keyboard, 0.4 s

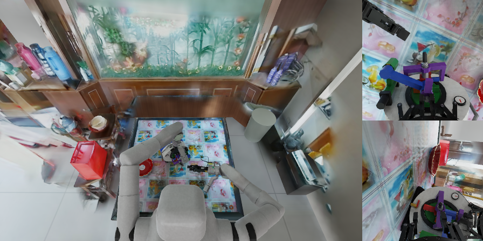R 76 1131 488, -91 36 23, -37 -93 -2, 39. L -21 1063 571, 2 100 0, -90 1 -43, 9. Camera 1237, 1 77 64, 100 -1 0

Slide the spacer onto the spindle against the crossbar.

R> d68 f11 s57 k5 q8 l21 L> x9
